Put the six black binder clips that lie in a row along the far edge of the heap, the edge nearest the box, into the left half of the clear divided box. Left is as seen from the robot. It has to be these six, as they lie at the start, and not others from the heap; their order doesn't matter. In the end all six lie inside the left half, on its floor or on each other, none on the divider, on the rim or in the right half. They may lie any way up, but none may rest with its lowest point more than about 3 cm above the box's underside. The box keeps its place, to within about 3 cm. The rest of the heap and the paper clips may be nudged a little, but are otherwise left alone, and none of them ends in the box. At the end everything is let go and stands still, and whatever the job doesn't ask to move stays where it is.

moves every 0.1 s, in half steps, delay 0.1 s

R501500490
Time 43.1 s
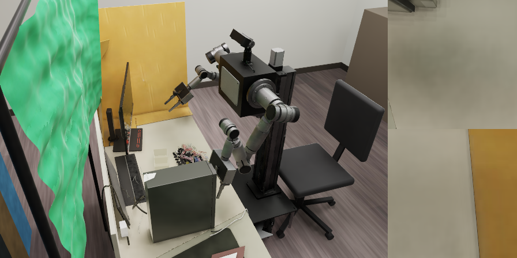C535 R459791733425561475468500595093e572771786 L523790542475596490465501594093e562777571

R499498483503500497500
R500496459504500493500
R499494439502500491500
R498490411502500489500
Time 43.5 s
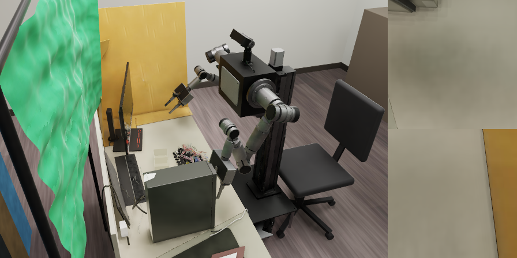C535 R460791726428565475468500595092e564777777 L523790542475596490465501594093e562777571

R500488391505500486500
R499484377506500484500
R499486371506500484500
R502488371506502481500
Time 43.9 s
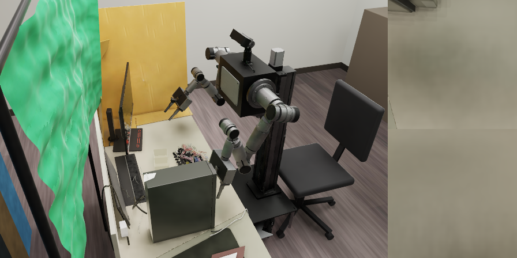C535 R461789702436574479467499595092e544786745 L523790542475596490465501594093e562777571

R503486367506500481500
R502486368505500483500
R503488370506500481500
R503488367506498481500
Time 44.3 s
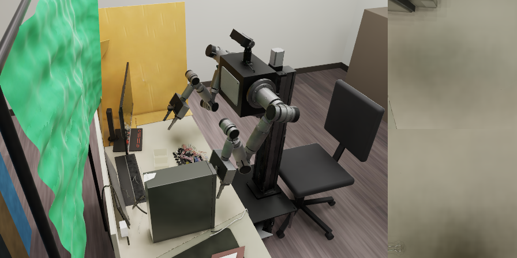C535 R461787673448583483468500595092e531777715 L523790542475596490465501594093e562777571

R503486370505498483500
R502484374505500483500
R502488380505500483500
R504490401504498487500e456432451
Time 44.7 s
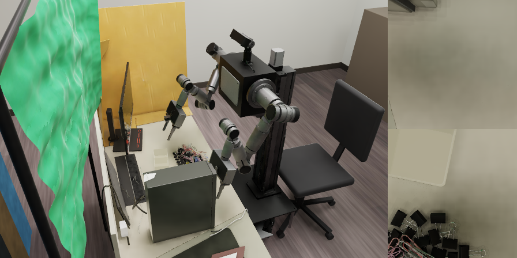C535 R462785645461591487468500595092e524762696 L523790542475596490465501594093e562777571

R500488424502498491500e453444468
R498494452504498493500
R500496470
R499500486
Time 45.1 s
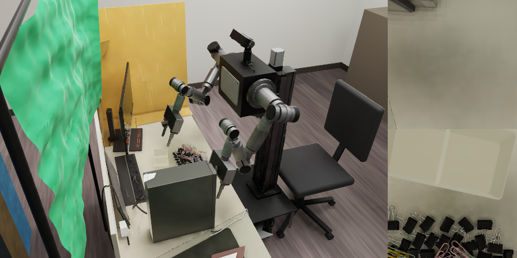C535 R463783631467594489467500594092e517751688 L523790542475596490465501594093e562777571

Re490498502
hold
hold
hold
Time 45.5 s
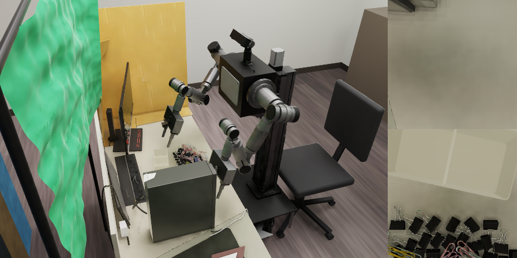C535 R463783629467594488467500594092e516750688 L523790542475596490465501594093e562777571

hold
R507508498499488499460
R514514497499476499460
R528528490500454500460
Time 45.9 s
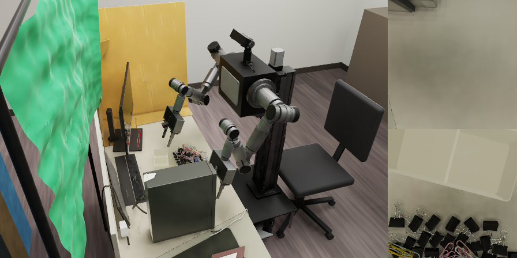C535 R464784629468594486461501592075e516752689 L523790542475596490465501594093e562777571

R540536486500434500460
R545548487501428499470e486544544
R545554487500424500483e478542548
R543558488500424500494
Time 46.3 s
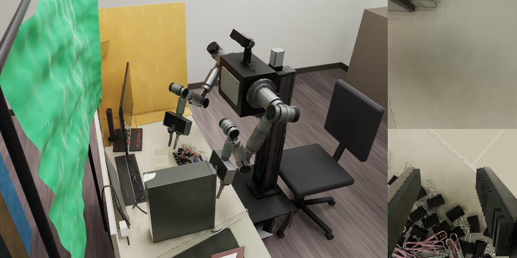C535 R473792626479594473421500561031e516760696 L523790542475596490465501594093e562777571

R543558486500426497500
R533556487500446497500
R522554493500464500500
R513548498500482500500
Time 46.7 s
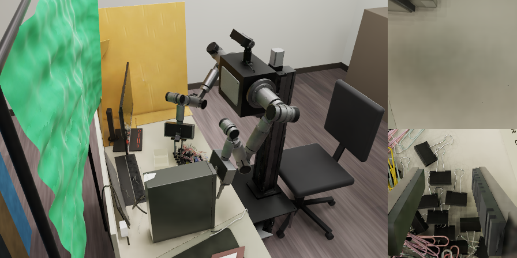C535 R480804623495594466402501517027e514765703 L523790542475596490465501594093e562777571

R503542500
R500528500
R501518501
R501510501
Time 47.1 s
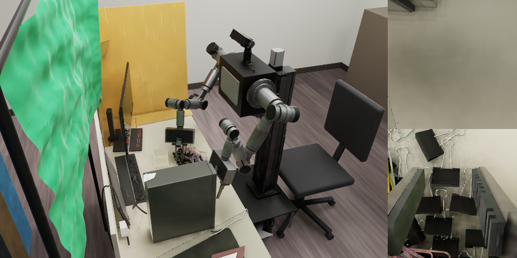C535 R481812623496594466401501513027e515768705 L523790542475596490465501594093e562777571

hold
hold
hold
R500506497500498500500
R503512494500496503500
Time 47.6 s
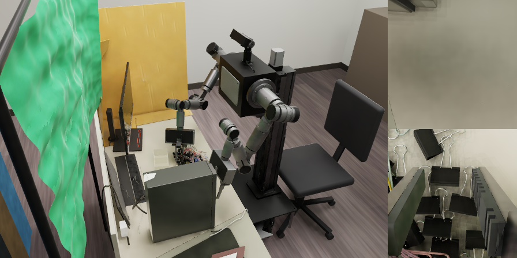C535 R481813623497594466401501513027e515768705 L523790542475596490465501594093e562777571

R504514496
R503516497
R500516500
R500516500
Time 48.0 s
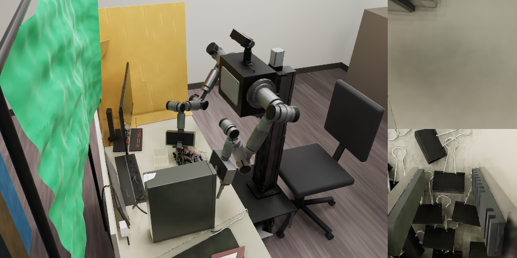C535 R482816622496594466401500511027e516769706 L523790542475596490465501594093e562777571

R500512500
R500506500
R500502500500500500485
R500502500500500500485
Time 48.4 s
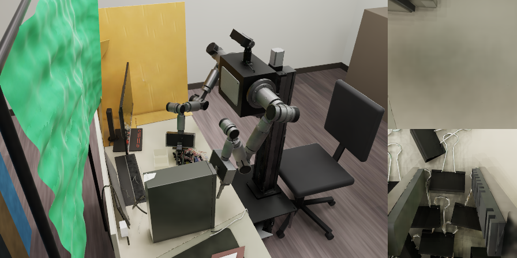C535 R482818622496594466401500511023e516769706 L523790542475596490465501594093e562777571

R500502500500500500493
R500500500500500500494
R500500500500500500494
R500502500500500500494
R500500500500500500504
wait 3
R500486500
R500474500
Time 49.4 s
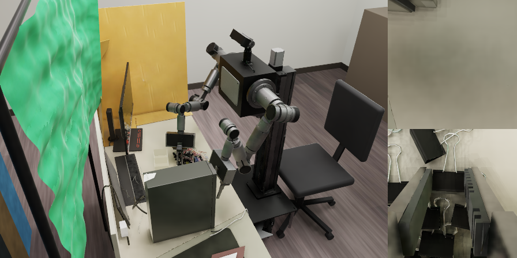C535 R482818622496594466401500511019e516769706 L523790542475596490465501594093e562777571

R497458500500504500500
R494442497499510499500
R484442494500526497500
R476448491498542496500
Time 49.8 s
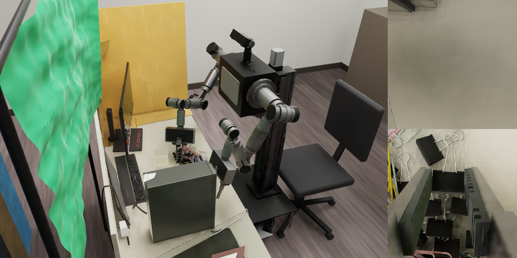C535 R481809622494594466402501518019e515767704 L523790542475596490465501594093e562777571

R464466489497554494500
R460484487497564494500
R460494485497568494500
R460498485497568494500
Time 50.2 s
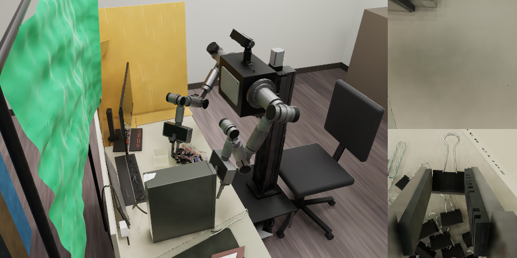C535 R473803620484594470420506559019e516762698 L523790542475596490465501594093e562777571

R460498485496566496500
R460498485494566497500
R463504487493560499500e487474482
R466510490494554500500e482474487
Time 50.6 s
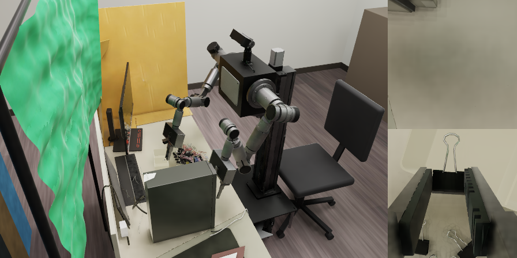C535 R464803617473594477460511591019e516756692 L523790542475596490465501594093e562777571

R477510492497538500500
R487508493499522499500
R493504496499510499500
hold
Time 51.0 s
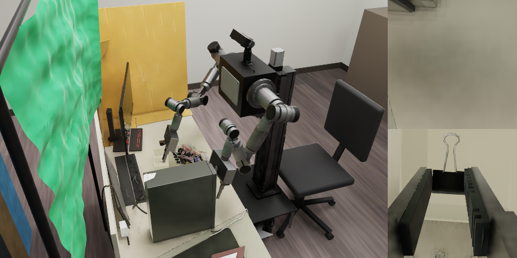C535 R460806616469593483484513598019e514752690 L523790542475596490465501594093e562777571

hold
hold
R501504499
R500512497
R499524499
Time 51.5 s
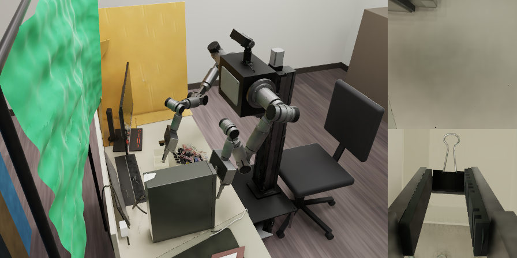C535 R460806615468593482484513598019e514752690 L523790542475596490465501594093e562777571

R497530500499500501500
R500534500
R501538501
R500530500
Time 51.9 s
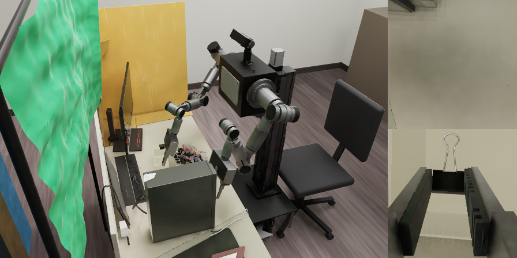C535 R459812615468593481484514598019e515753691 L523790542475596490465501594093e562777571

R500524500
R499512501500500500514e489504506
R499504501500500500508e487502505
hold
